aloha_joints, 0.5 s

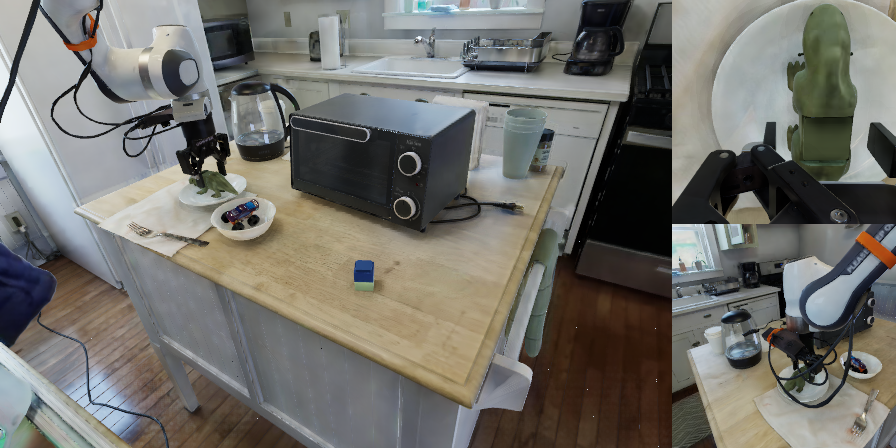R joints 4 32 13 -111 -13 141 115, 598 177 49, 0 0 -100, 100 1 0, 70. Camera 26 -559 442, 71 46 -53, 51 -86 -6
[0.062, 0.553, 0.233, -1.932, -0.220, 2.454, 2.014, 0.79]

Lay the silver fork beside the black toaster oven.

[0.021, 0.298, 0.281, -2.139, -0.154, 2.419, 1.942, 0.51]
